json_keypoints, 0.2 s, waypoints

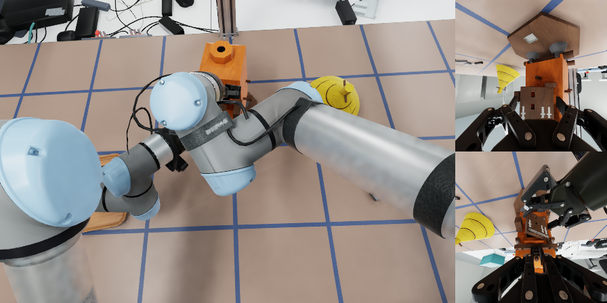R 595 27 237, 64 -11 -76, 18 98 0, 16. L 588 35 147, 68 -69 -25, 71 70 -1, 88. Camera 166 -19 798, 42 4 -91, -3 -100 -5
{"right": {"points": [518.3, 40.2, 329.1, 591.4, 9.2, 237.4, 597.7, 44.2, 237.5]}, "left": {"points": [507.0, 118.4, 176.9, 626.7, 73.0, 146.7, 550.0, -2.4, 147.5]}}

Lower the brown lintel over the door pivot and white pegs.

{"right": {"points": [517.2, 40.3, 327.0, 592.1, 16.0, 235.9, 595.9, 35.6, 236.0]}, "left": {"points": [507.2, 118.6, 176.0, 626.9, 73.3, 145.5, 550.2, -2.2, 146.6]}}
